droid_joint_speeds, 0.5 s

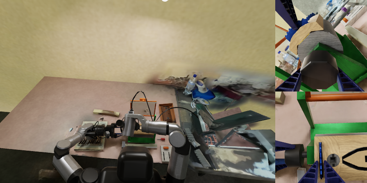R joints 37 -176 -88 -98 -107 77 -5, 394 5 185, 49 -2 -87, -1 -100 2, 12. L joints 111 149 95 -82 19 -64 85, 405 72 105, 0 -100 1, -65 -1 -76, 54. Camera -91 -22 1077, 70 -1 -71, 2 -100 3

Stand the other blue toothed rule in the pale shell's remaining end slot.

[-0.07, 0.01, -0.06, 0.12, -0.09, 0.12, -0.11, 0.88, 0.00, 0.00, 0.00, 0.00, 0.00, 0.00, 0.00, 0.71]
